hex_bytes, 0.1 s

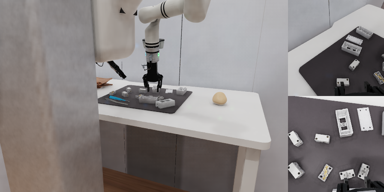R 42 237 936, 5 98 21, 98 -1 -21, 39. L -112 195 1053, 59 77 23, 37 -1 -93, 48. Camera 295, 0 28 96, 100 0 0

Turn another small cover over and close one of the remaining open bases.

7F68238007D881D87F8FA80B843777800800800341
